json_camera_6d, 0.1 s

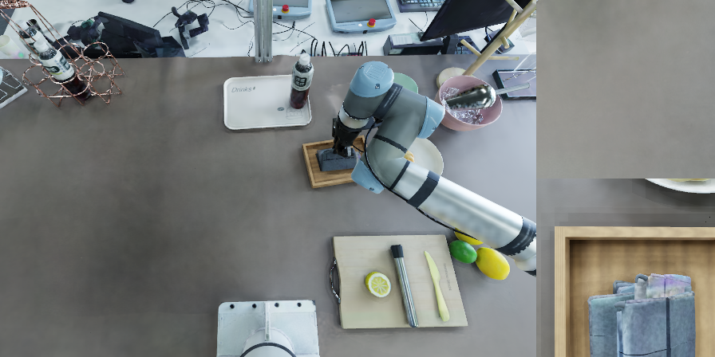R 213 -92 831, 0 37 93, 17 92 -36, 9. L -849 -45 637, -12 37 92, 99 3 11, 88. Camera 810, 0 -36 -93
{"right": {"position": [0.213, -0.092, 0.831], "rotation": [0.985, -0.158, 0.066, 0.172, 0.917, -0.359], "gripper": 0.009}, "left": {"position": [-0.849, -0.045, 0.637], "rotation": [-0.013, -0.928, 0.372, 0.993, 0.032, 0.114], "gripper": 0.088}}

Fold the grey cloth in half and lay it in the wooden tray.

{"right": {"position": [0.212, -0.101, 0.855], "rotation": [0.986, -0.157, 0.065, 0.170, 0.918, -0.359], "gripper": 0.000}, "left": {"position": [-0.849, -0.045, 0.637], "rotation": [-0.013, -0.928, 0.372, 0.993, 0.032, 0.114], "gripper": 0.088}}
